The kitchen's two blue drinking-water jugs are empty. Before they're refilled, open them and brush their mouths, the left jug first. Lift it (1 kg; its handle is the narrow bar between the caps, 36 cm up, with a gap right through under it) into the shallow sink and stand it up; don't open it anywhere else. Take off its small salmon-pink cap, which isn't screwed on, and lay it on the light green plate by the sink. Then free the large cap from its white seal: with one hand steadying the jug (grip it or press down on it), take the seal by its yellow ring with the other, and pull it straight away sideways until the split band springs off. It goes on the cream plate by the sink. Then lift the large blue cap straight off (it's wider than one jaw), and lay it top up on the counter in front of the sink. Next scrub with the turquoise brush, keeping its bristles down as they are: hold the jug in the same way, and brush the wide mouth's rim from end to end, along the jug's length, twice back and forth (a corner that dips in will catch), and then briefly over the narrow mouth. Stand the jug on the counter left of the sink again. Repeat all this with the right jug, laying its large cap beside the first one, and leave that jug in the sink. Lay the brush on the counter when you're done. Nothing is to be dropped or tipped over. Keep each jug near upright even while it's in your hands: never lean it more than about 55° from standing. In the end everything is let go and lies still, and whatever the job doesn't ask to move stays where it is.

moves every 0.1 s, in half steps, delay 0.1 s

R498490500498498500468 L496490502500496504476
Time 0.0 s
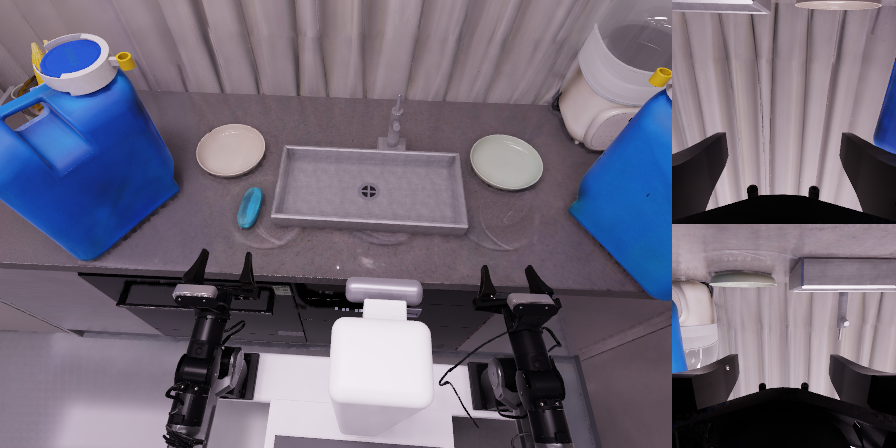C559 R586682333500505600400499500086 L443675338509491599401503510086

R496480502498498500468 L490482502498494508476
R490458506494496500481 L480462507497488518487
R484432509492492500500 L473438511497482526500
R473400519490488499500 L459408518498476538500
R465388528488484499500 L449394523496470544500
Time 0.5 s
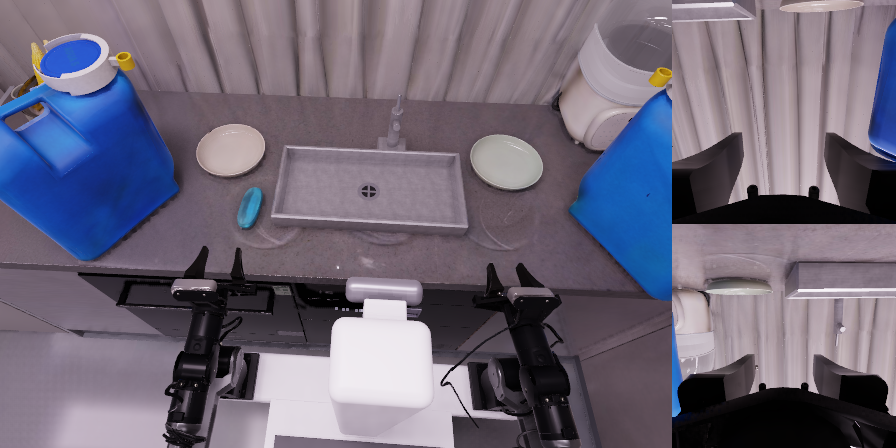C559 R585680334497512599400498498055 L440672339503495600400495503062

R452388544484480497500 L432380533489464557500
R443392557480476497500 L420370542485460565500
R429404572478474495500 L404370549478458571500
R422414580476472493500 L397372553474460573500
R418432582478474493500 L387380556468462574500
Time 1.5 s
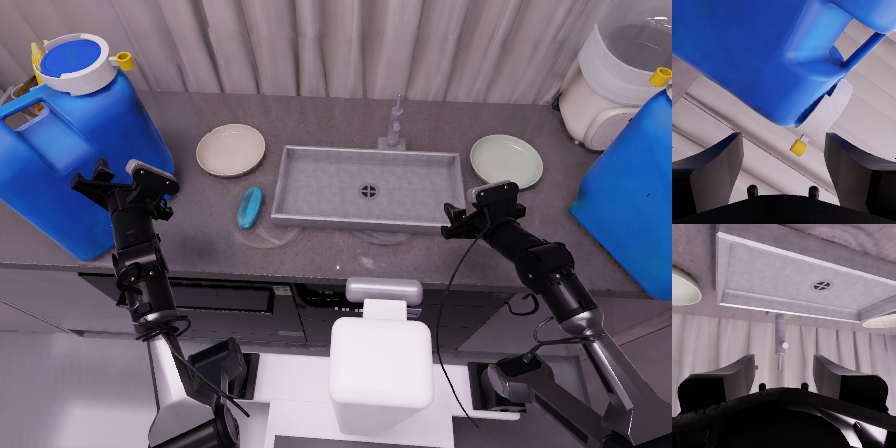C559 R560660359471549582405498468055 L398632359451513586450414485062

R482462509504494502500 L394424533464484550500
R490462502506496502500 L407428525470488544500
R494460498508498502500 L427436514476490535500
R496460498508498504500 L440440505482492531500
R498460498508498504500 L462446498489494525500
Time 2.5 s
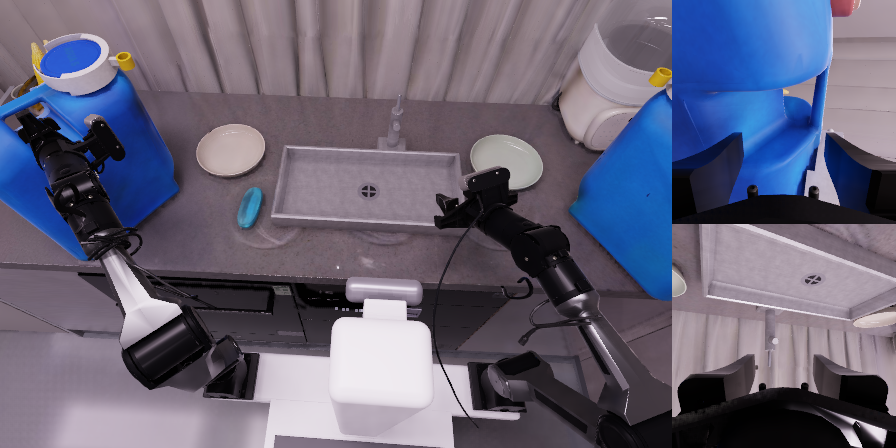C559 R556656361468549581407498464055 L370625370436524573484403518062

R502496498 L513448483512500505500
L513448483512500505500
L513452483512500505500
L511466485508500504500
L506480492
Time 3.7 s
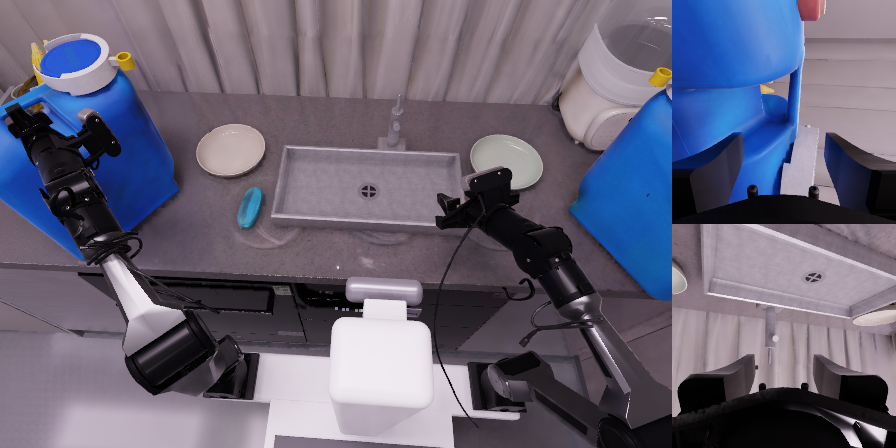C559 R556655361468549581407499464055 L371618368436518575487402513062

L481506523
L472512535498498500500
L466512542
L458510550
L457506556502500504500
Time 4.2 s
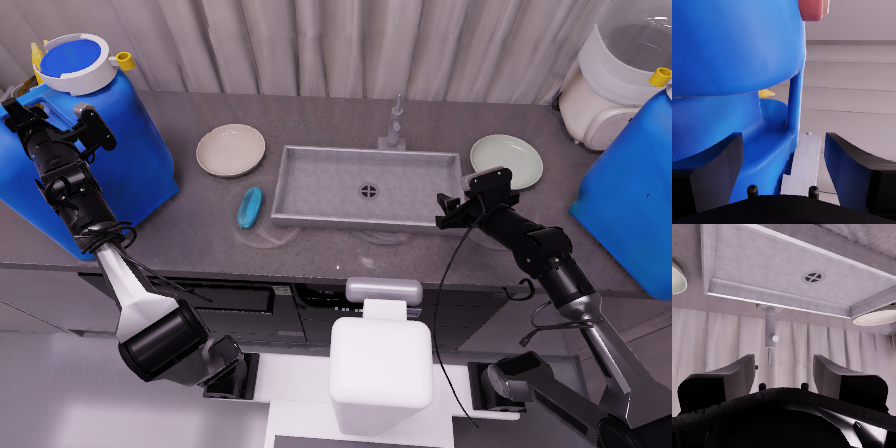C559 R556655361468549581407499464055 L366620373435520573486402514062

L455506558
L455506556
L456506550
L462502546
L470500536
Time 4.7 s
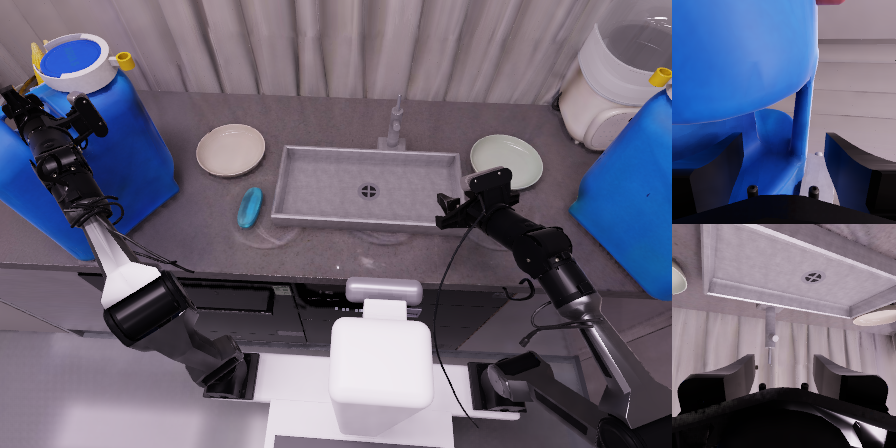C559 R556655361468549581407499464055 L358623384435521574486402515062

L475496529
L483492521
L489488515504502504500
L494486506504502504500
L498484502504500504500
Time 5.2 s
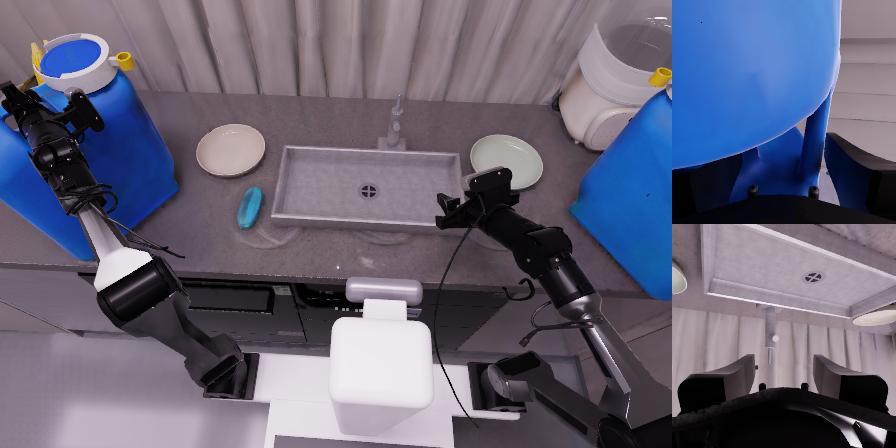C559 R556655361468549581407499464055 L353626389436521574485402516062

L500484500504500504460
L502484498504500504460
L502484500504500504460
L500496500502500502471
L502506498498500500482
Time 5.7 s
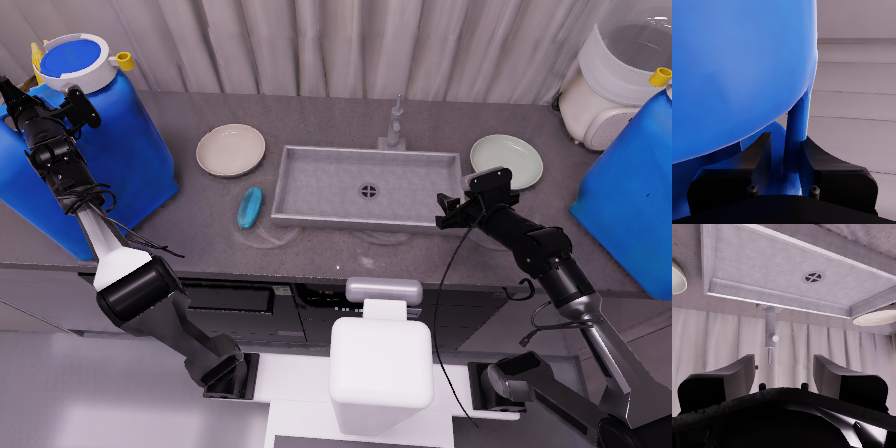C559 R556655361468549581407499464055 L353623389436518574487402512019

L502506500498500500482
L502506500498500500482
L502498498
L502492498500500500490
L502478498502500500490
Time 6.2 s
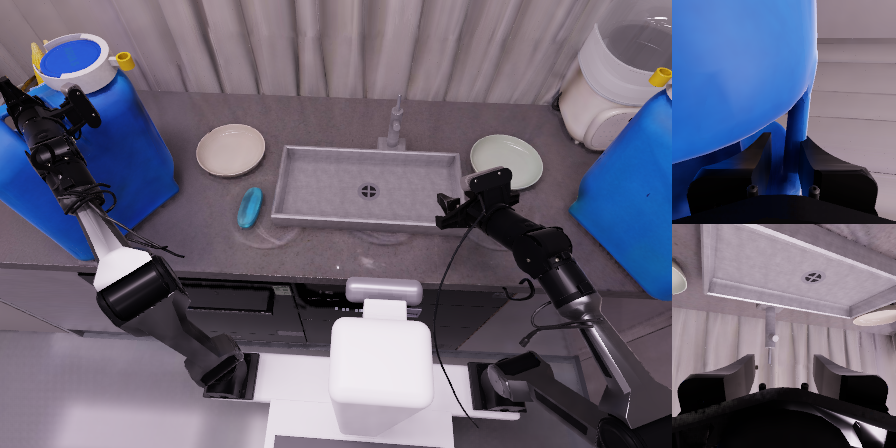C559 R556655361468549581407499464055 L353623389435518574487402512019

L504462498504500502490
L504440496506500504490
L508420494510500505490
L513406489512502507490
L519390485516502509490
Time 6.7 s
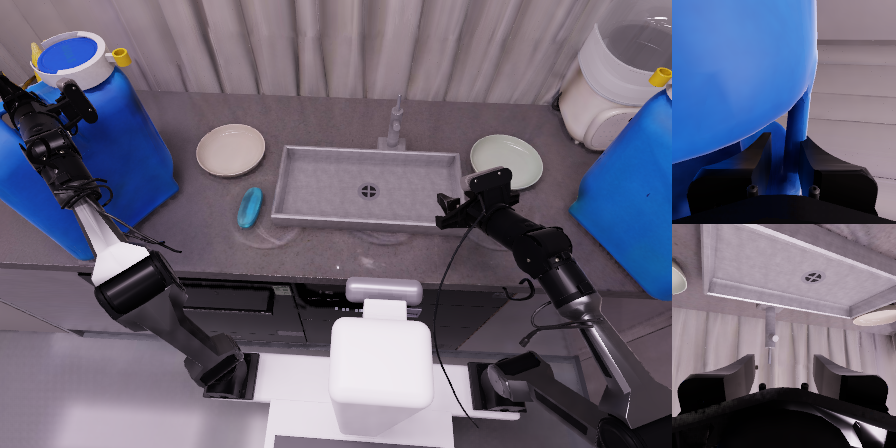C559 R556655361468549581407499464055 L351622391435522573484402515019

L523384481519502513490
L525376479521502515490
L525376479523502519490
L527374479525504521490
L529376479527504521490
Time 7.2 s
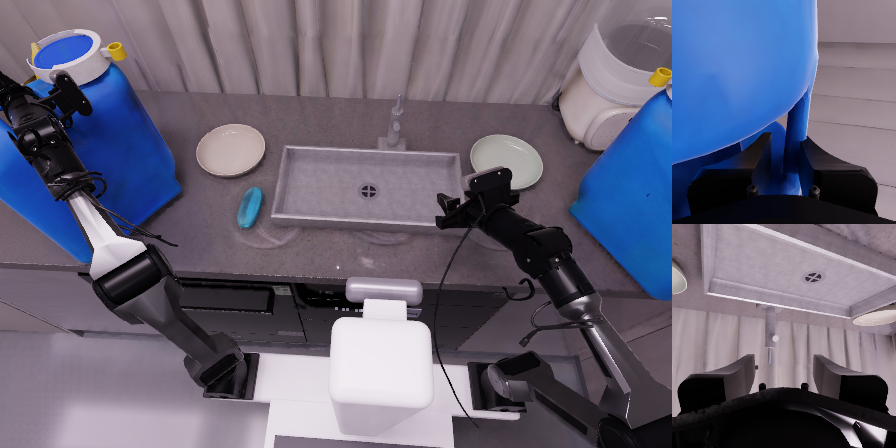C559 R556655361468549581407499464055 L351621391436527572480404518019

L529376479527504523490
L529378477527502523490
L529378477529502523490
L529378477529502523490
L529378477529504523490
L527382477527502521490
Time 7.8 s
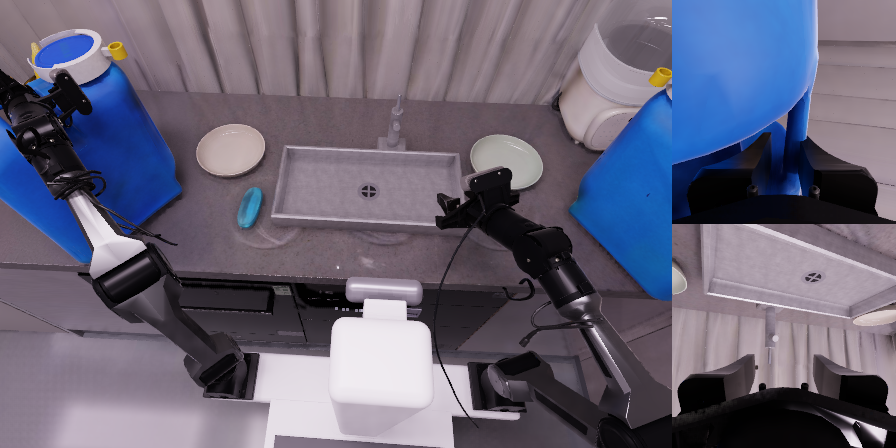C559 R556655361468549581407499464055 L351621392436527572480404519019

L523390477527502521490
L519404479525502517490
L511432487519500513490
L502466498512500507490
L494496506
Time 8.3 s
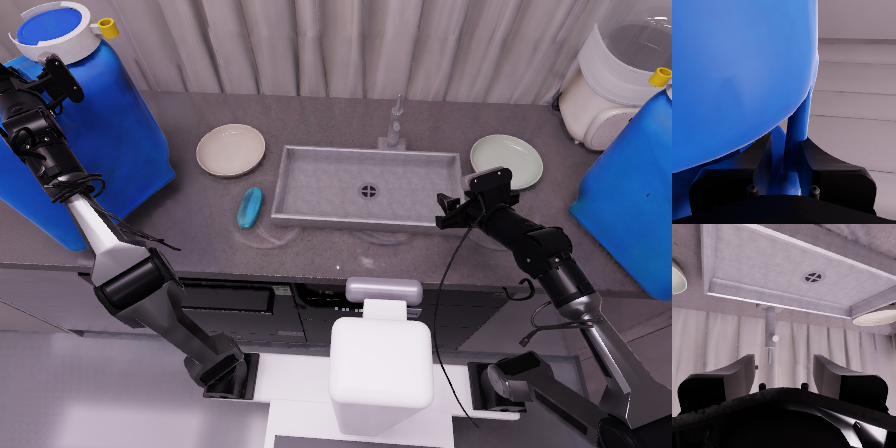C559 R556655361468549581407499464055 L355605388435512575489401507018

L492514508
L492518508
L492516508
L494514506
L496508504
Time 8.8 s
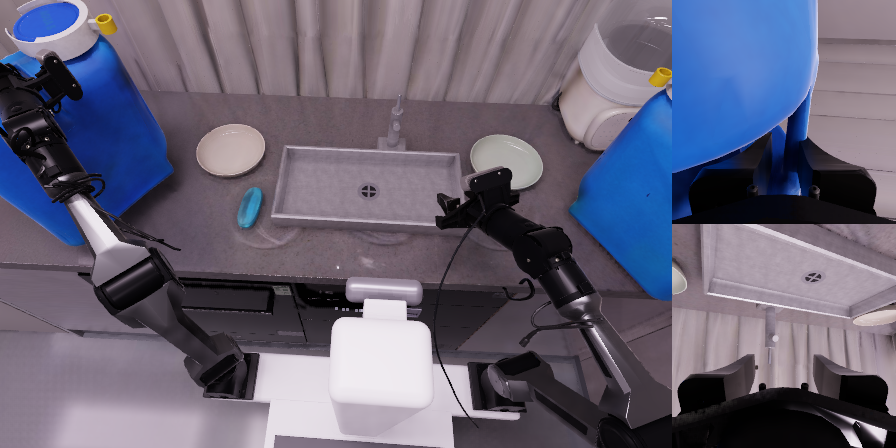C559 R556655361468549581407499464055 L354606389435513575488401507018

hold
L500496500
L502492498
L502492498
L510494500500502502490
L516494499500504502490
L532494500500508500490
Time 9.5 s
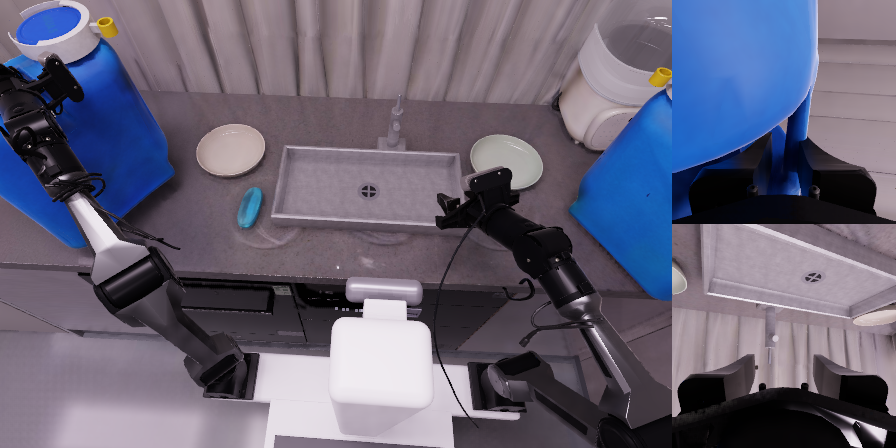C559 R556655361468549581407499464055 L354608390435514575488401508018

L546492502500512502490
L566488503502516502490
L580484504502518502490
L594482505504522500490
L604482507504526500490
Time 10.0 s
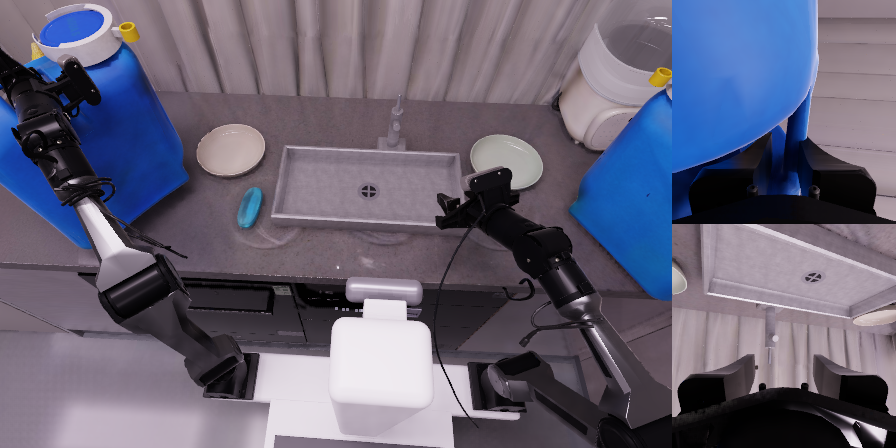C559 R556655361468549581407499464055 L366607391443515581489401511018

L621484508502530500490
L631490509502532500490
L641494511500534500490
L645500511500536498490
L643504515498536498490
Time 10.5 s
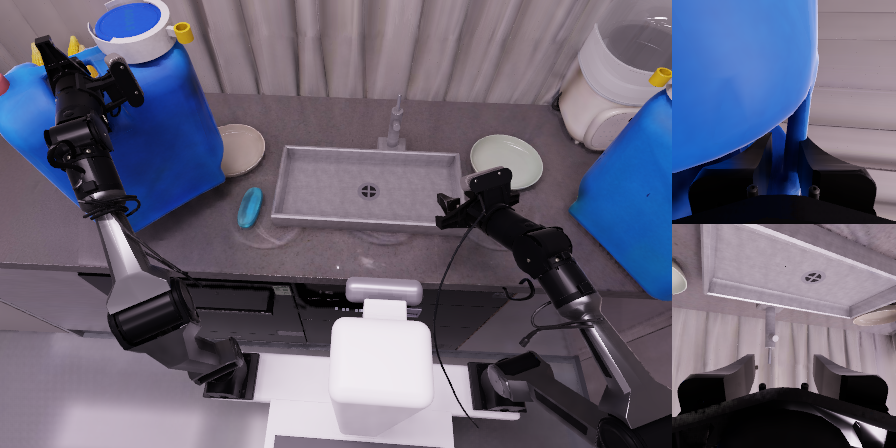C559 R556655361468549581407499464055 L393603391461512591492401510018

L641508517498536498490
L639512521496536498490
L637516523496536498490
L635518525496534498490
L636520527494534498490
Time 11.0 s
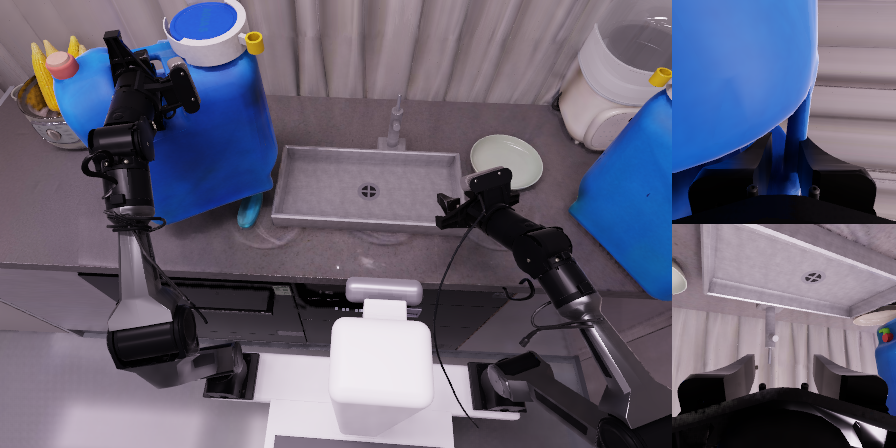C559 R556655361468549581407499464055 L421601392484511598495401510018

L636520529494534498490
L636518531494534498490
L638518535496530500490
L638518541496528500490
L640520543494526500490
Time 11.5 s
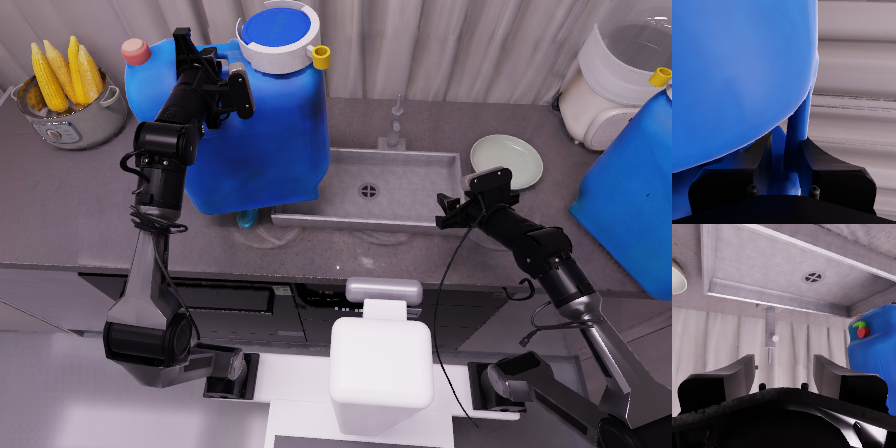C559 R556655361468549581407499464055 L450601394509511599496401511018

L640520545494522502490
L638520541494518502490
L634522539496516502490
L622522534496510502490
L610522529496506504490
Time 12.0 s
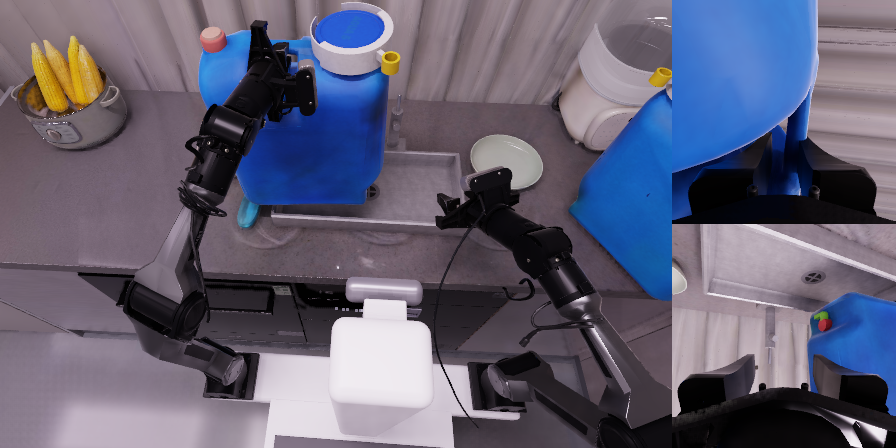C559 R556655361468549581407499464055 L480602399525512596497401513018

L591520523
L577516518498498504490
L557512515500494506490
L541510512500492506490
L523508511500492506490
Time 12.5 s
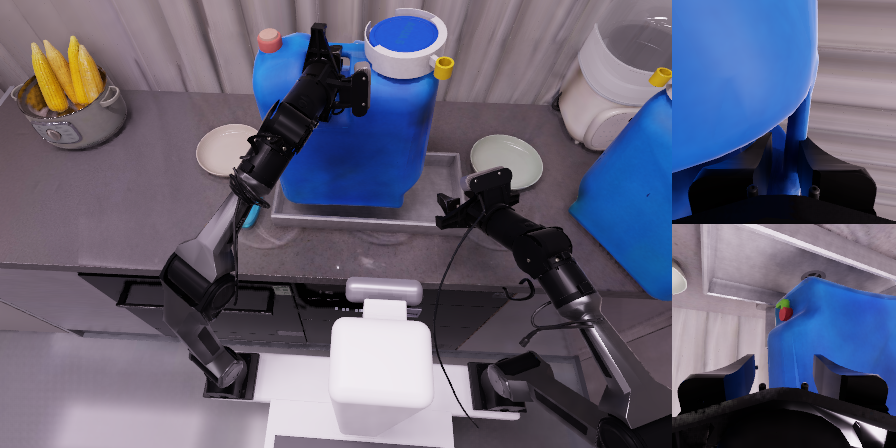C559 R556655361468549581407499464055 L501606402531513594497401515018

L508506510500490508490
L494502508502490508490
L484500507502490508490
L478496505502490508490
L478496505502490508490
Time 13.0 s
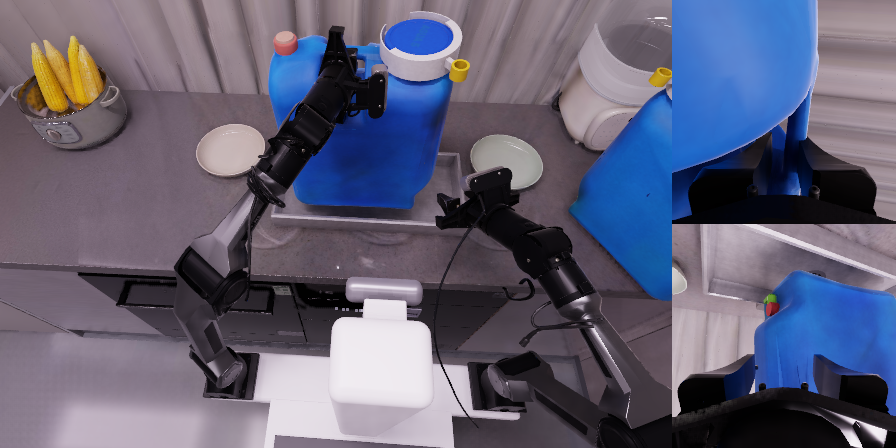C559 R556655361468549581407499464055 L506608403531514594497401515018

L478496505502490508490
L478496505502490508490
L480496503502492506490
L486498503500494504490
L492500502
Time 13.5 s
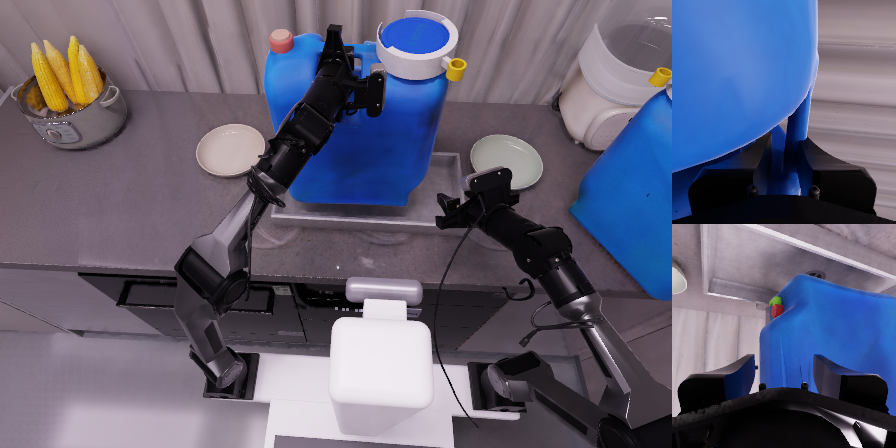C559 R556655361468549581407499464055 L504607403527513595499401514018

L494500500
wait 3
L500506502
L498510502
L498520502
L498526502500502502490
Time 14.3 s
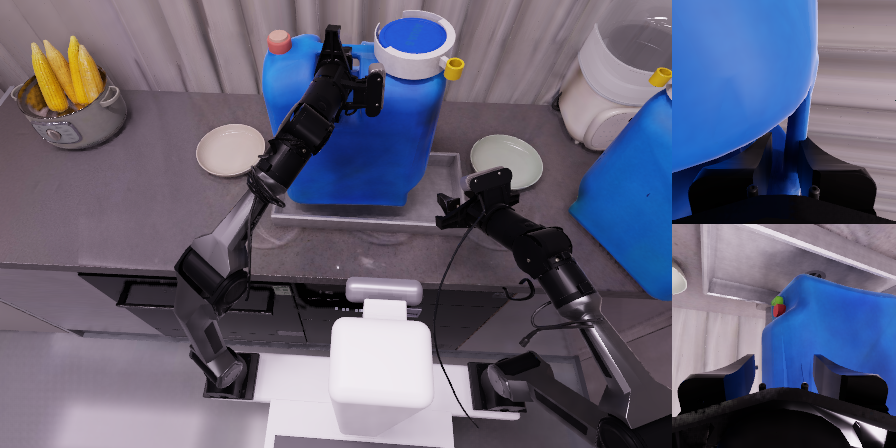C559 R556655361468549581407499464055 L504608403526514595499401515018

L496528502
L496528500
L494530498502504500490
L492532496
L492532496
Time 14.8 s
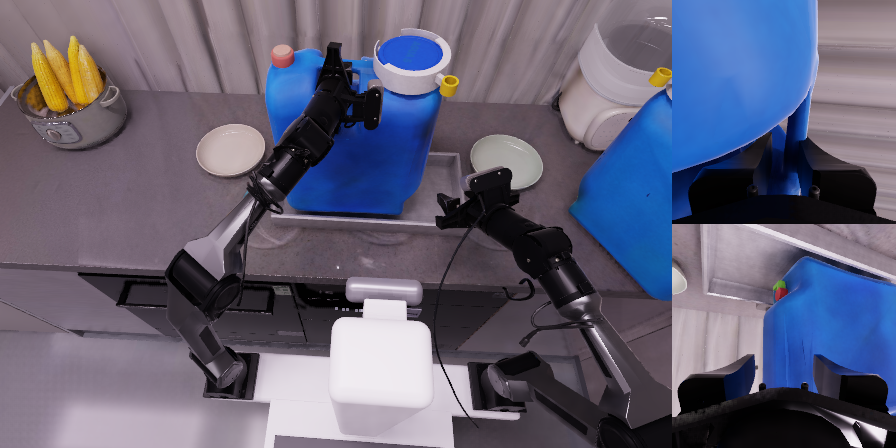C559 R556655361468549581407499464055 L504617404528516595501401516018

L492532496500502500490
L492526496
L492528496
L492528500494498498490
L490530502492496498490
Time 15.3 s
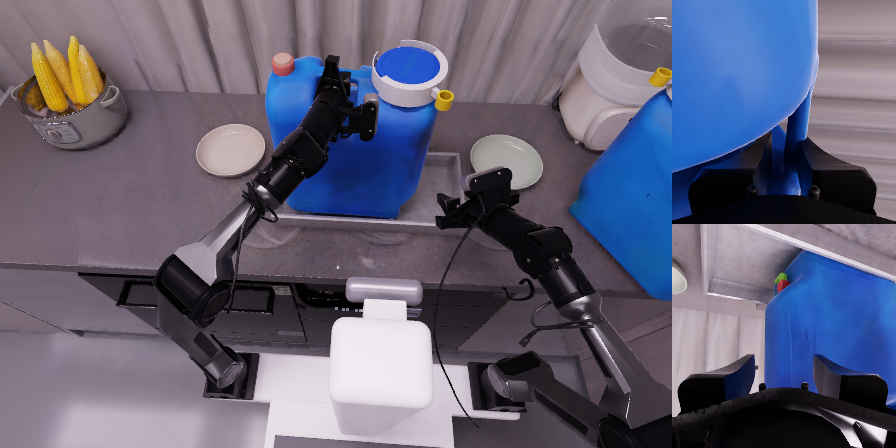C559 R556655361468549581407499464055 L503620403531512594502401512018

L490530504492496498490
L490532506490496499490
L492532506490494499490
L492532508490494499490
L492532508490494499490
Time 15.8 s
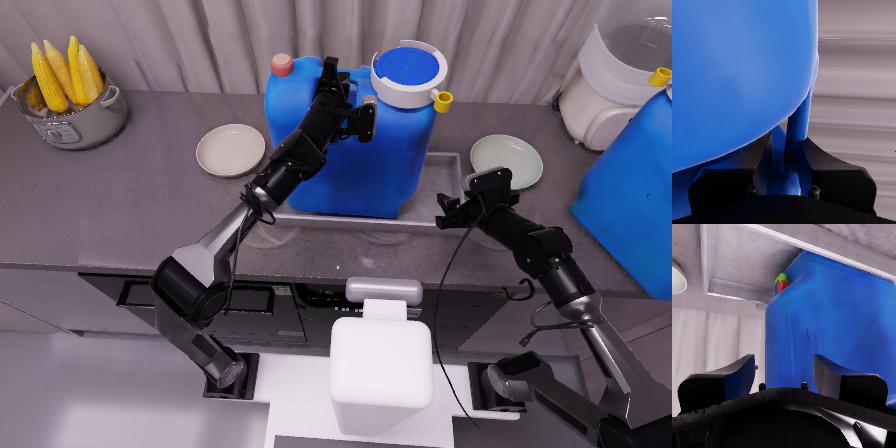C559 R556655361468549581407499464055 L503620403531511594501401512018

L492532508490494499490
L494534508488496499540
L494532506490496499540
L494534508490494500536
L493546512486492509516
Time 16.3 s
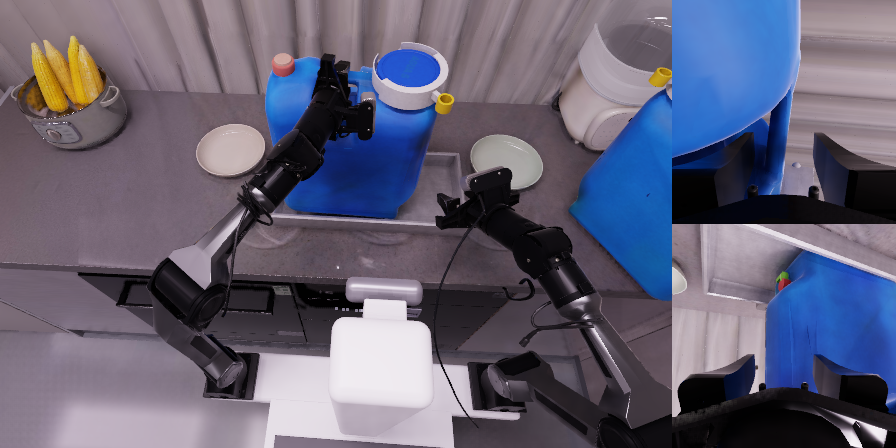C559 R556655361468549581407499464055 L503615401533507594494401509058

L495556518487492513500
L495556518487492513500
L499552516487494511500
L503544514490496508500
L502534500492498506500
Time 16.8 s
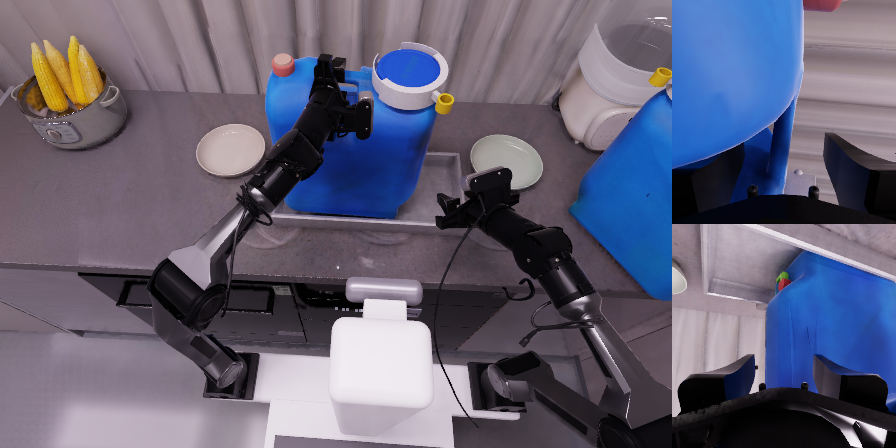C559 R556655361468549581407499464055 L501620402529512595498401513061

L497520486496500504500
L490510462
L485510443496500502500
L480492413
L473472391
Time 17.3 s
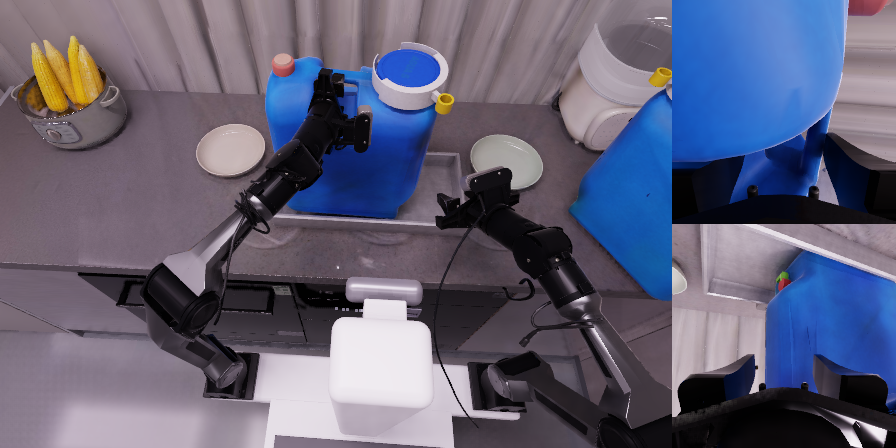C559 R556655361468549581407499464055 L500624396529517594501401517061

L462462388502498492511
L457464396497496488511
L452468424491492474506
L451472446484490465500
L453472478475488445500
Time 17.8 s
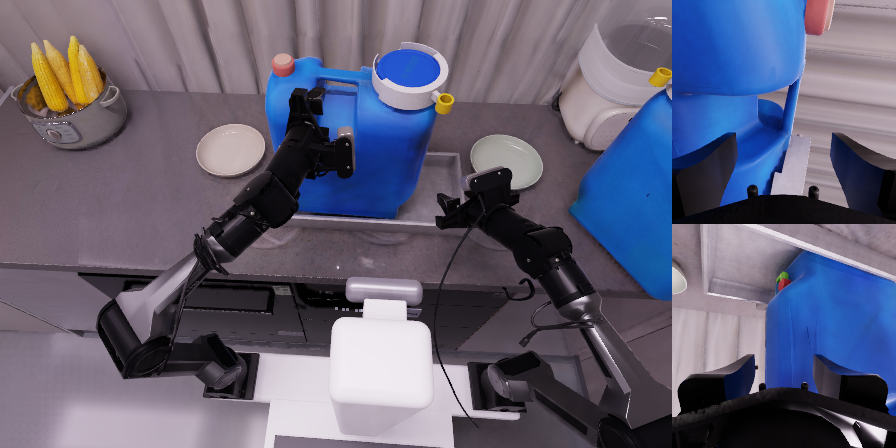C559 R556655361468549581407499464055 L491616377528515595491402518071

L458466500469486431500
L457458524466484418500
L458458538465482410500
L464470550465482406500
L471480558463484406500
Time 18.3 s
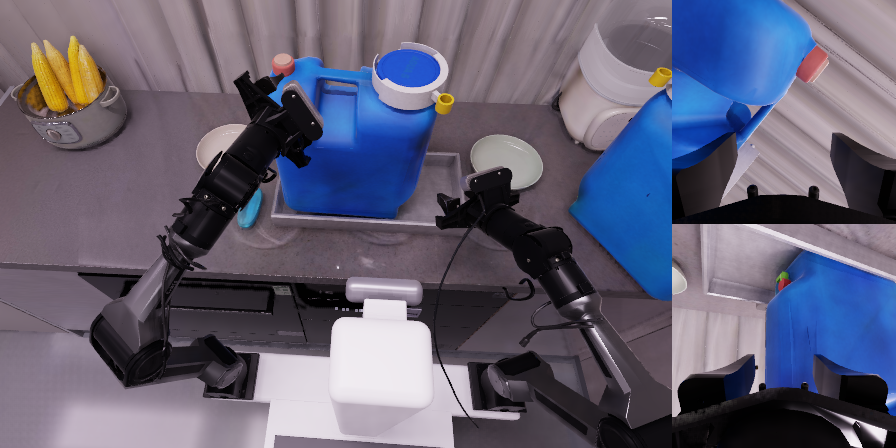C559 R556655361468549581407499464055 L480608377526522594442426533071

L473488561465484408500
L475490561467484410500
L479494557472486421500
L485494551477488431500
L492494540483494449500
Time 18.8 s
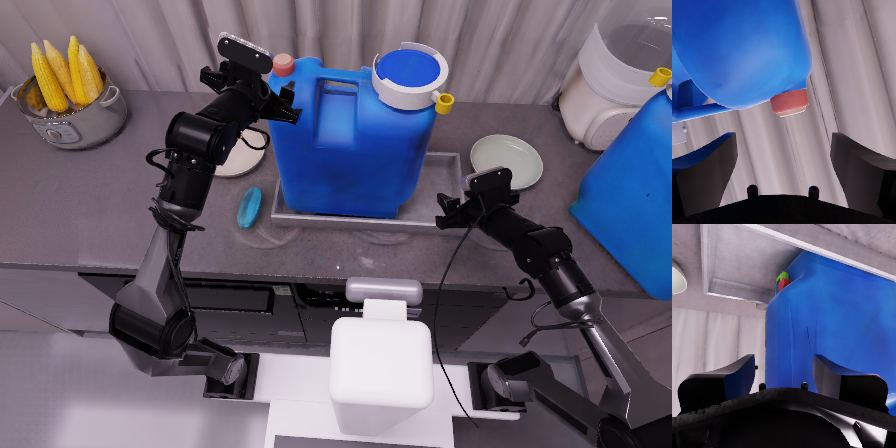C559 R556655361468549581407499464055 L470607389525531592406484531071

L498494532490496462500
L505492522497500476500
L511490513501502486500
L512488509504502492500
L512486509506502492500
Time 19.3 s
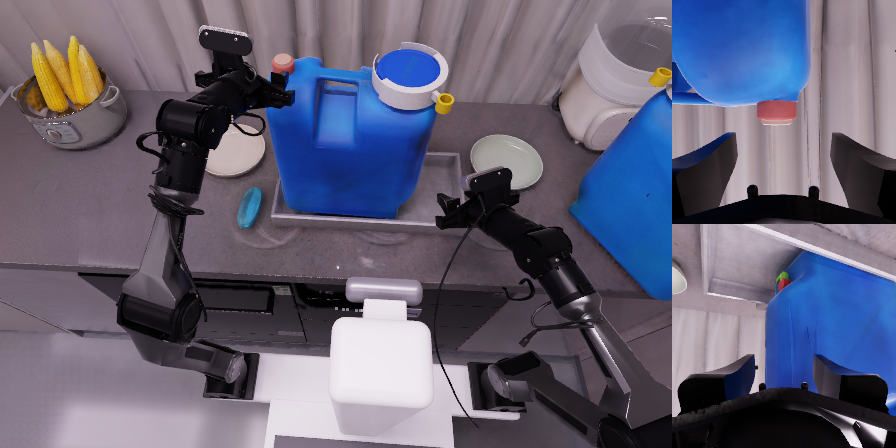C559 R556655361468549581407499464055 L468608392526533591404499528071

L512486509506504494500
L512486509506504494500
L510486507506504496500
L506488506506502496500
L502490504
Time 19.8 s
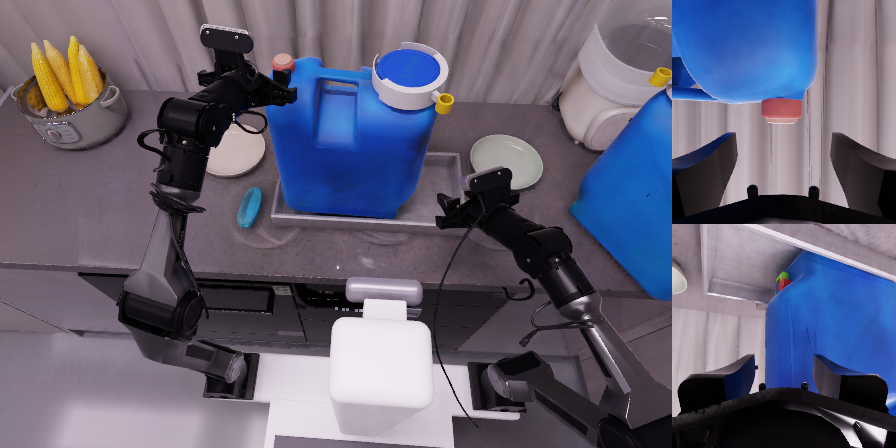C559 R556655361468549581407499464055 L469607392528532590404502529071

L500494502
L500498500
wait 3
L502502502
L502502504
L505508512
L505510520502500502500
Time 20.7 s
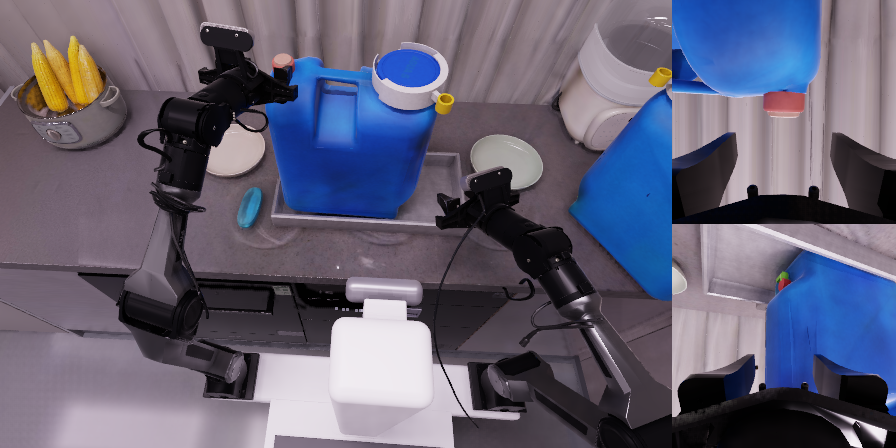C559 R556655361468549581407499464055 L470606393529530591405502530071

L508516532
L510522538
L512526543
L512528547
L512522543
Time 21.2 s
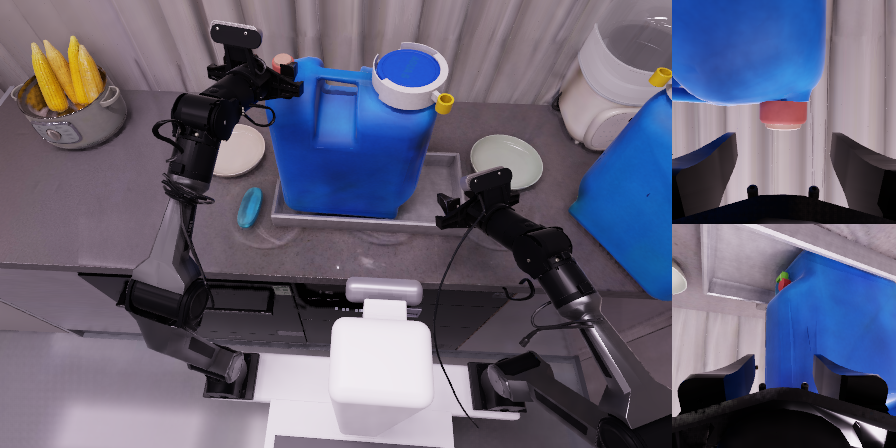C559 R556655361468549581407499464055 L472610400529530591405501530071

L510510538502498498500
L507498526
L505492520
L501490512
L498488506
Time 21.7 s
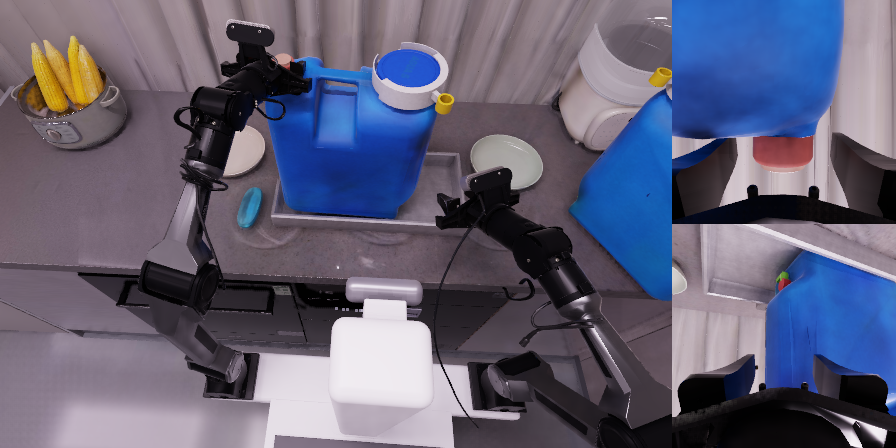C559 R556655361468549581407499464055 L475614408529531591405501530071

L496488500
L496486494
L496484492502498500460
L496484492502498500460
L496486492502498500460
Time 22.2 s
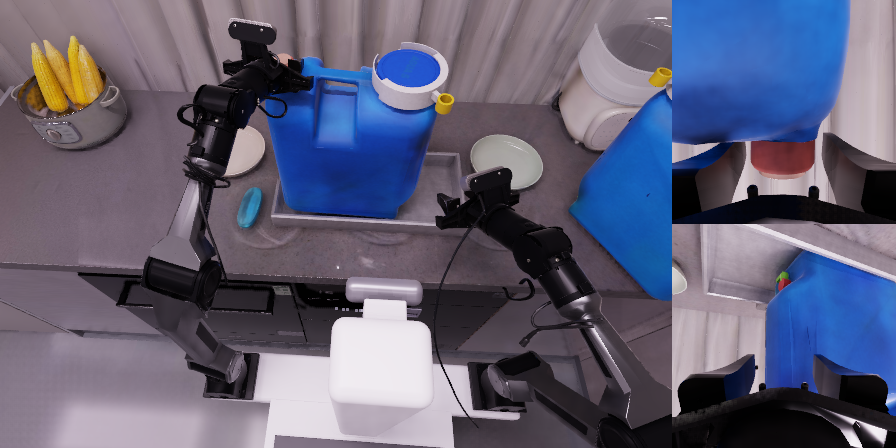C559 R556655361468549581407499464055 L475614409529531591405501530050

L496494492500500500460
L498496492500500500460
L498496492500500500460
L496482492
L496468492502500500490
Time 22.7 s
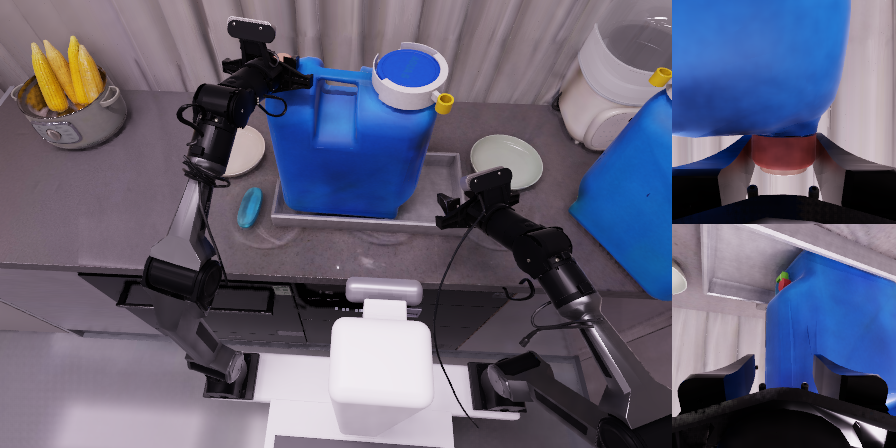C559 R556655361468549581407499464055 L475613409528531591404501529042

L498454492
L498444494
L498460498
L502484504498500500490
L510506501494502500490
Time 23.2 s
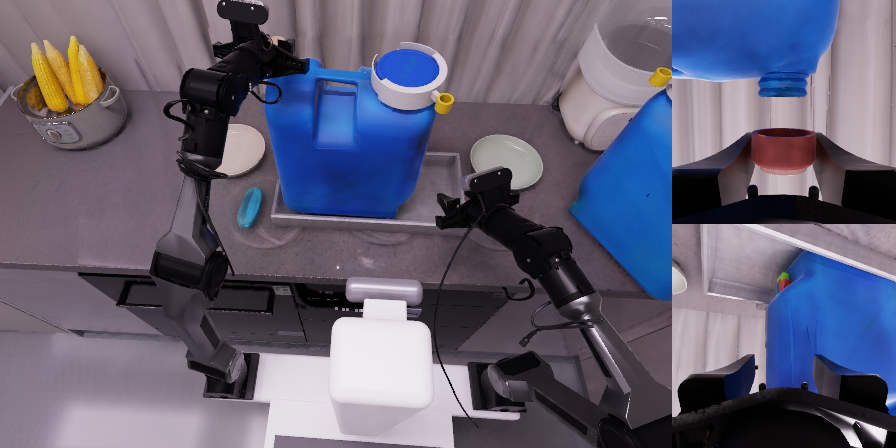C559 R556655361468549581407499464055 L474603407528527592404501529042

L518514493492504500490
L531514472494510502490
L544510456496514502490
L555512431496518502490
L564512417496522500490
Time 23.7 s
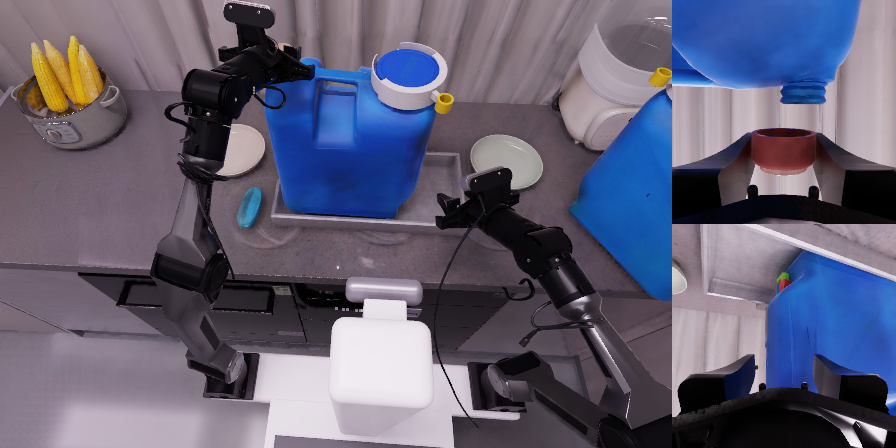C559 R556655361468549581407499464055 L478605402532532589406501533042

L571524406496526500490
L575536402496528500490
L578556408494528500490
L578572416492528500490
L575592430492526502490
